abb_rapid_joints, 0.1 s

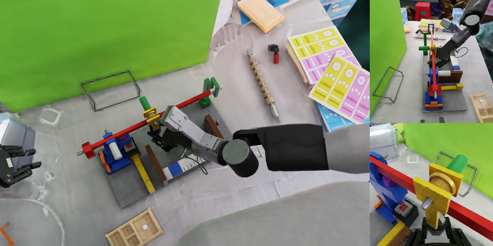R joints 33 36 -87 -95 51 3 -26, 406 44 96, 64 58 -50, 67 -74 -1, 28. L joints -94 76 129 -77 -60 -24 -65, 380 318 233, 12 -79 -61, -99 -15 0, 25. Camera 117 64 928, 32 -11 -94, -32 -95 0
T_ROB_R: MoveAbsJ [33.0,36.0,-86.8,-95.4,51.2,3.2,-25.7], vmax, fine, tool0;
T_ROB_R: g_MoveTo 27.9;
T_ROB_L: MoveAbsJ [-94.2,76.3,129.5,-76.7,-60.0,-24.0,-64.9], vmax, fine, tool0;
T_ROB_L: g_MoveTo 25.1;

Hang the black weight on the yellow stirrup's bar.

T_ROB_R: MoveAbsJ [32.7,35.8,-87.0,-94.9,51.0,3.0,-25.6], vmax, fine, tool0;
T_ROB_R: g_MoveTo 0.0;
T_ROB_L: g_MoveTo 26.1;
